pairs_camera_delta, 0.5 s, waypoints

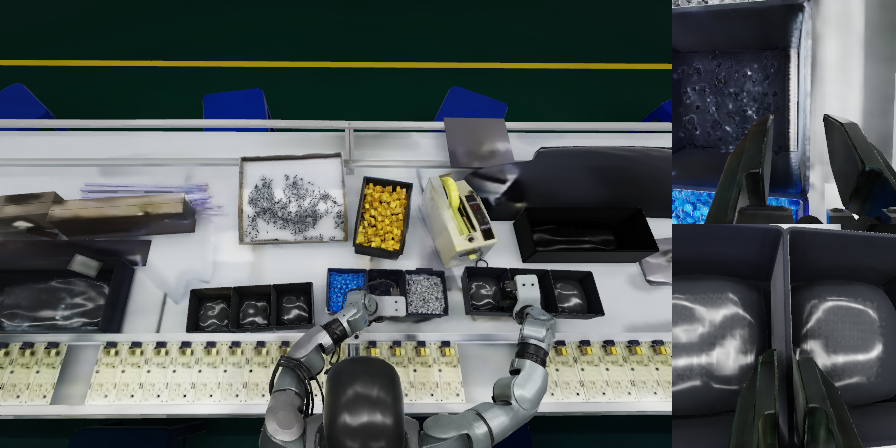R 461 195 1030, 6 -18 98, 100 0 -6, 7. L 128 245 1087, 43 33 84, -3 93 -36, 31. Camera 1131, 1 -47 -88

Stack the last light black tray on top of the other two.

R: position x=-71 y=-4 z=+2 rotation rx=-0.1 ry=+0.1 rz=+0.1 grip=-7 | L: position x=-62 y=-31 z=-55 rotation rx=-0.1 ry=+0.3 rz=-1.2 grip=+1
